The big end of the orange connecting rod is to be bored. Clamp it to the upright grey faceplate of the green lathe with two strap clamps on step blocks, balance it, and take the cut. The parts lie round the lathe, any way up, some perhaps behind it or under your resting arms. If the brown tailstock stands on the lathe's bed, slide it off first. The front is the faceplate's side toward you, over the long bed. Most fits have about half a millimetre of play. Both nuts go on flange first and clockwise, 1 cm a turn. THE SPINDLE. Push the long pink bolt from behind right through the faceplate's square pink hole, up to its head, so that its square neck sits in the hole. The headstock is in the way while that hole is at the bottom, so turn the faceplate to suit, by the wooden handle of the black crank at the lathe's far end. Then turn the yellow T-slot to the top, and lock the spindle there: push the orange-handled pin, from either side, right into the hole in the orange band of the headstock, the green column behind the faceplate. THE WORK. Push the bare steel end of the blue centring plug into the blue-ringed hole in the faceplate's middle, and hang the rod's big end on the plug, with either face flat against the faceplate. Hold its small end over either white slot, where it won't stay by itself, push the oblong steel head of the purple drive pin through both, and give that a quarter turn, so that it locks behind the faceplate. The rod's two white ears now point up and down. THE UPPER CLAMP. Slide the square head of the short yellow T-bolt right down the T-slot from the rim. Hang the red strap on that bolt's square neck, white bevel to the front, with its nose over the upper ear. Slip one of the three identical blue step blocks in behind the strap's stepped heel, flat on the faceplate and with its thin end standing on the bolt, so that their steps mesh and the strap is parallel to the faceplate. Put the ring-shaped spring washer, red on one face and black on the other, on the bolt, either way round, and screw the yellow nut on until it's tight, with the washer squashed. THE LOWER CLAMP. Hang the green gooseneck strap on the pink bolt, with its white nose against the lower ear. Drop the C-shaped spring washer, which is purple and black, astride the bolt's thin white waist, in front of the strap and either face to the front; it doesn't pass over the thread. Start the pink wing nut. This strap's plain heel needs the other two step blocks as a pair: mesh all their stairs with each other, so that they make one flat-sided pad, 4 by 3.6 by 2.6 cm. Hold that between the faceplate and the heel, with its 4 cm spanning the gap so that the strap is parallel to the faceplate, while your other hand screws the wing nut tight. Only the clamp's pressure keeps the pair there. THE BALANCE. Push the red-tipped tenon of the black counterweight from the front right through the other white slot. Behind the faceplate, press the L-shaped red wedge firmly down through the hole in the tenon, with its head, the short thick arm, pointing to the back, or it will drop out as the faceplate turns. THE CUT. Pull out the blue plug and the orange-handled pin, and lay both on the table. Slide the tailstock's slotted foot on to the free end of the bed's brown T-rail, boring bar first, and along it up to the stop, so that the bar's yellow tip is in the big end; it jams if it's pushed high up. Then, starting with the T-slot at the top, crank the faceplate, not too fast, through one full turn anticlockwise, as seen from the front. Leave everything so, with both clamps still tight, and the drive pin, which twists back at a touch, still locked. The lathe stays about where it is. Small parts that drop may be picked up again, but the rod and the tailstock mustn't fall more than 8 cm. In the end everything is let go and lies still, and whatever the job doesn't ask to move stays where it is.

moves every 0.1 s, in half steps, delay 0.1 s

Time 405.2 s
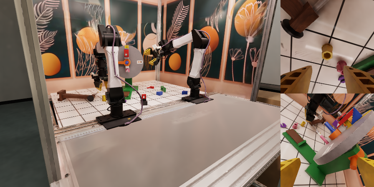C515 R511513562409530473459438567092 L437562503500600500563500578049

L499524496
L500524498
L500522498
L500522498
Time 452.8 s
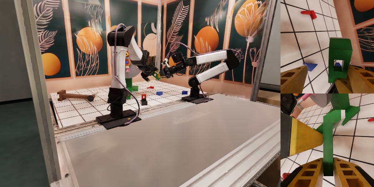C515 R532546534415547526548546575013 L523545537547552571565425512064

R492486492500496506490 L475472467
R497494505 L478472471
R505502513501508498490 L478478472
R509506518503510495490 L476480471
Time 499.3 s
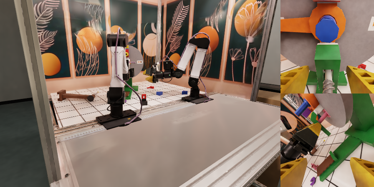C515 R506545540404511527527567569069 L474537548501502600600498499059

L500494428469500502495
L497524439453500504495
L496568445437500504494
L498592445425502505500
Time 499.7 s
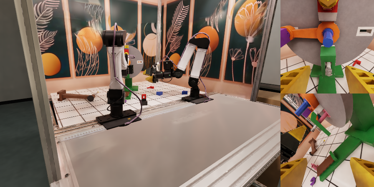C515 R506545540404511527527567569069 L473531539501508600600498499054

L500588442425502505495
L498570436429502504500
L496562429431502503500
L497564422431502503500
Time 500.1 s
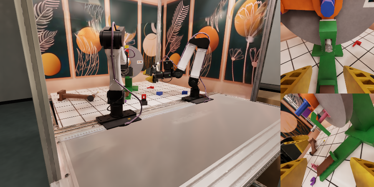C515 R506545540404511527527567569069 L473539533501537593600499499049

L494564419429502504500
L495564415429502504500
L494558411431502503500
L495554406431504503500
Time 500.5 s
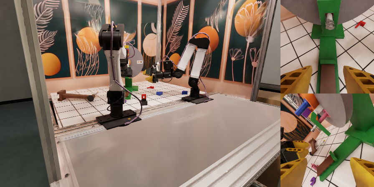C515 R506545540404511527527567569069 L472545526501562579600500498049

L494554404431504503500
L496554402429504504500
L497558400426504502500
L495558394424504503500
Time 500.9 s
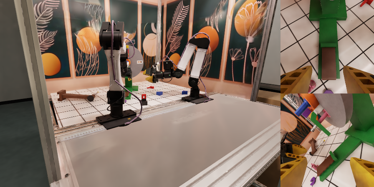C515 R506545540404511527527567569069 L472549519501579561600501497049

L495552390424504503500
L496544387426504502500
L497540385426504502500
L498536387431504503500
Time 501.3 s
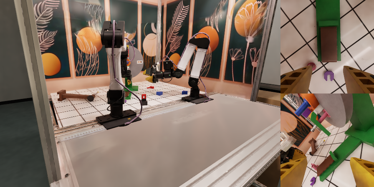C515 R506545540404511527527567569069 L471554511501593536600501495049

L496528398441504503500
L498526410451504502500
L497524422459504502500
L499522430465502501500
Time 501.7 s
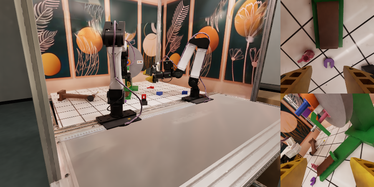C515 R506545540404511527527567569069 L471559504500598518600501494049

L498520436467502500500
L498520436469502500500
L498522436469502500500
L498522435469502500500
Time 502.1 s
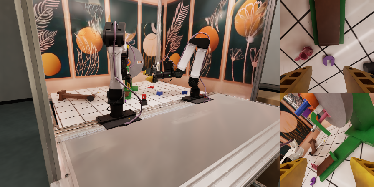C515 R506545540404511527527567569069 L471561502500599513600501493049

L498522435469502500500
L498518435469502502500
L498516436471500501500
L498514436471500501500
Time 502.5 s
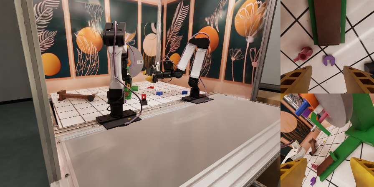C515 R506545540404511527527567569069 L471562502500599511600501493049

L498512436473500501500
L498512436473500501500
L499510440475500500500
L499508449478500502500
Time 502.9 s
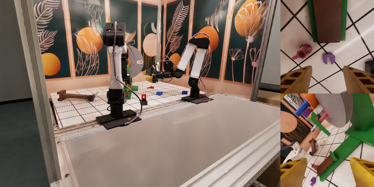C515 R506545540404511527527567569069 L471563499500600507600501493049

L500502461484500500500
L499500473490500501500
L500500484494500500500
L500498492
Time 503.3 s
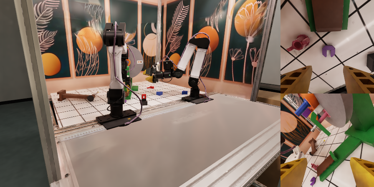C515 R506545540404511527527567569069 L471564495500600500600500493049

hold
hold
L501498504
L501498504
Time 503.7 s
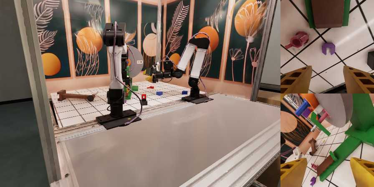C515 R506545540404511527527567569069 L471564493500600498600500493049

L501498504
L501498504
L501498504
L501498504
L501498504
L499498504
L499498504
L499498504
L499498504
L499498504
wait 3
L501506504
L501512504
L501516506
L503520505
L503522505
L503526505500502502500
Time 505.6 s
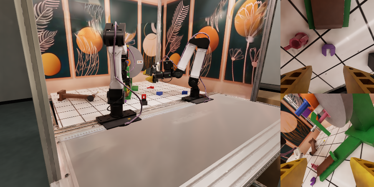C515 R506545540404511527527567569069 L471565494500600499600500493049

L503528505
L504528507
L504530507
L503532505
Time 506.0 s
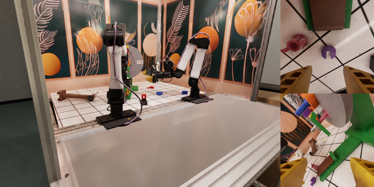C515 R506545540404511527527567569069 L471567494500600501600500493049

L503536503
L503536503
L503536503
L503536503
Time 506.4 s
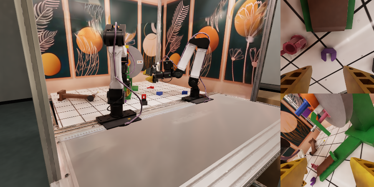C515 R506545540404511527527567569069 L471570494500600501600500493049

L502536501
L502538501
L502536501
L502536501
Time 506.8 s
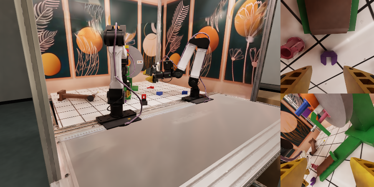C515 R506545540404511527527567569069 L471573494500600501600500493049

L502536501
L502536501
L502536500
L502530500
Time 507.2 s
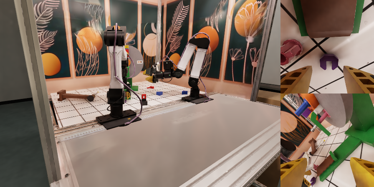C515 R506545540404511527527567569069 L471576494500600501600500493049

L502524500
L502520500
L501520498
L503520495495500503500
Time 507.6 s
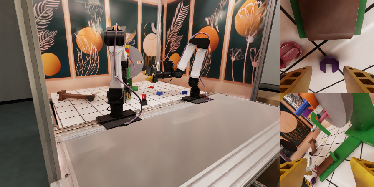C515 R506545540404511527527567569069 L471577495500600502600500493049

L503520495495500503500
L503516495495500503500
L502508500
hold
